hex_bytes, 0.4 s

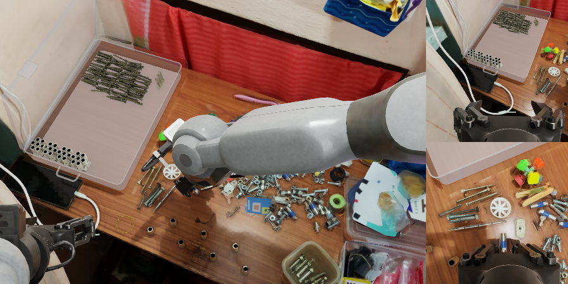R -45 902 389, -11 98 19, 69 -6 72, 20. L -255 720 252, -5 82 57, 100 3 5, 89. Camera 914, 0 87 49, 100 0 0

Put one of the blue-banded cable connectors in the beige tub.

82D8217CD7F48037F8CF4800800800800800800000
